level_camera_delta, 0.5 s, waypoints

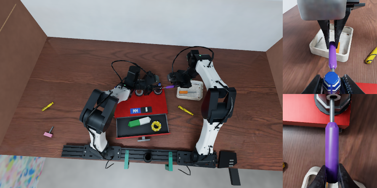R 212 832 399, -42 90 -8, -17 0 99, 13. L 111 798 384, 93 34 14, 15 0 -99, 15. Camera 931, 1 92 38, 100 -1 0

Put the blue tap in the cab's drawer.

R497500502500499501487 L500500500500500500485
